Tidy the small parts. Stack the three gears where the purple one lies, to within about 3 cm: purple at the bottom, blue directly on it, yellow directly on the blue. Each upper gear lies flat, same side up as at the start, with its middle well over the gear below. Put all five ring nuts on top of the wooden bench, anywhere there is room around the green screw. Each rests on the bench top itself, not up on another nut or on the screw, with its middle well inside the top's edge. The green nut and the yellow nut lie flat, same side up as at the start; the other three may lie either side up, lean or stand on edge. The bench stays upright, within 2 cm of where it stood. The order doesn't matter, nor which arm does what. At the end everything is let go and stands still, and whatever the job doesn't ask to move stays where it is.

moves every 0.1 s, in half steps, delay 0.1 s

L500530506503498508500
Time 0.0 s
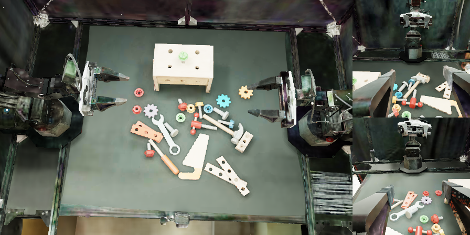C571 R544687327400498499499498600060 L470683336600493497496493400061

L503558512505496518500
L503578518510494535488
L503584518515494549488
L503584520510494557493
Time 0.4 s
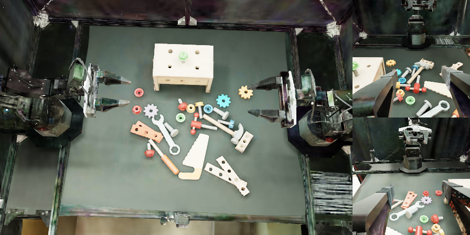C571 R544687327400498499499498600060 L470697338599513499500497400050

L503574518504494556500
L501572520502492556500
L501570518500494558500
L499570520500496558500
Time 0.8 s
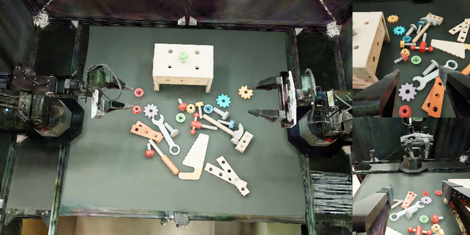C571 R544687327400498499500498600060 L469711340590544502503499400049

L497570520498498556500
L495566518496498556500
L495566518496500556500
L493566518496500556500
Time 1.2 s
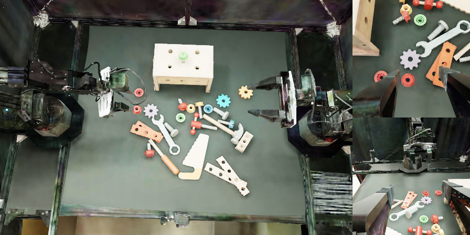C571 R544687327400498500500498600060 L467726343567575502503500400049

L493564520498500554500
L493570520497498546500
L493576522499496540500
L501560518499496522500
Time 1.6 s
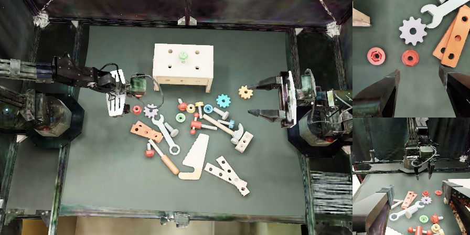C571 R544687327400498500500498600060 L464743347534594500504498400049

L509540509500498506500
L512516505
L506502504
L502498504
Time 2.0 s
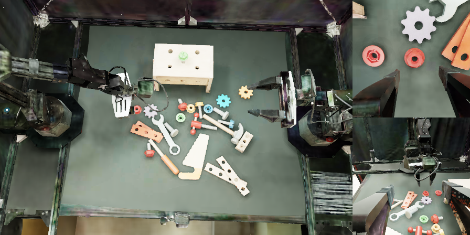C571 R544687327400498500500498600060 L464749348531595500505499400049

L502496502
L502494504
L502494502
L502496504
L502496502
L500494504
L502494502
L502494502
L502494502
L502494502
L502494502
L502494502
L502494502
L502496500
L500496502
L502496500
hold
L502496502
hold
L500496502
L502496500
L502496500
L504510502
L504524504
L504534504
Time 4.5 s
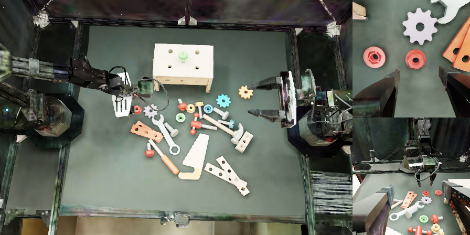C571 R544687327400498500500498600060 L465750348532595500505499400049

L504538504502500502500
L500536502
L500534500
L500524498
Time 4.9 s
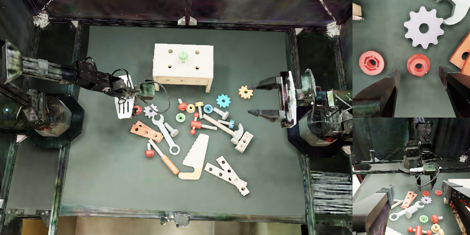C571 R544687327400498500500498600060 L466756349531595501505499400049

L500518496
L500514496
L498512496
L496512496
